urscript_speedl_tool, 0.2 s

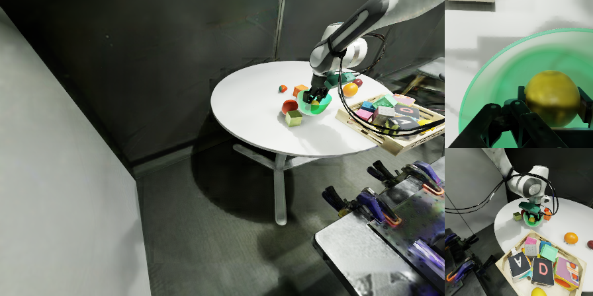R 404 518 767, -1 100 -1, -91 -1 -40, 56. Camera 549, -6 71 70, 100 8 0

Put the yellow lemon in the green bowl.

speedl(in_tool([0.000, 0.000, 0.003, 0.00, 0.00, 0.00]), a=5)
rq_move(209)
